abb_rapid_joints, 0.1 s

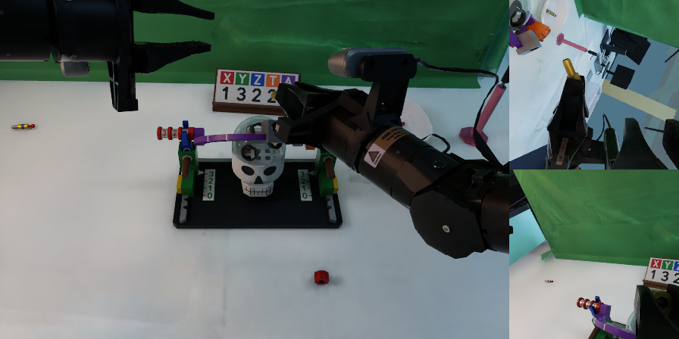R joints 34 95 -50 -1 -33 17, 406 -20 233, 82 56 -14, 51 -81 -29, 16. L joints -6 89 -71 -81 55 -15, 387 86 323, 46 -85 -26, 43 -5 90, 21. Camera 17 30 537, 67 -1 -75, 1 -100 3
T_ROB_R: MoveAbsJ [34.3,94.5,-50.2,-0.8,-33.3,17.5], vmax, fine, tool0;
T_ROB_R: g_MoveTo 15.6;
T_ROB_L: MoveAbsJ [-5.6,88.6,-71.3,-81.1,54.7,-14.9], vmax, fine, tool0;
T_ROB_L: g_MoveTo 20.9;

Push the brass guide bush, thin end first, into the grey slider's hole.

T_ROB_R: MoveAbsJ [35.8,93.2,-47.6,5.4,-29.7,3.2], vmax, fine, tool0;
T_ROB_R: g_MoveTo 0.0;
T_ROB_L: g_MoveTo 21.1;
